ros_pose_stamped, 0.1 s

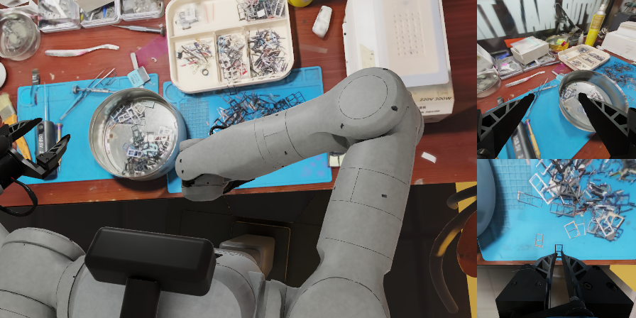R 192 31 23, -1 -1 -100, 15 -99 1, 13. L 252 400 176, 74 -31 -59, -38 -92 1, 82. Camera 135 -145 1019, 11 15 -98, 11 -98 -14
right_pose: {position: {x: 0.1923, y: 0.0308, z: 0.0234}, orientation: {x: 0.997, y: 0.073, z: -0.003, w: 0.004}}
right_gripper: {position: 0.0129}
left_pose: {position: {x: 0.2517, y: 0.4003, z: 0.1758}, orientation: {x: 0.876, y: -0.171, z: 0.441, w: 0.092}}
left_gripper: {position: 0.0822}

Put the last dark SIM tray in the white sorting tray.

right_pose: {position: {x: 0.2259, y: 0.0274, z: 0.0599}, orientation: {x: 0.997, y: 0.077, z: 0.026, w: 0.002}}
right_gripper: {position: 0.0000}
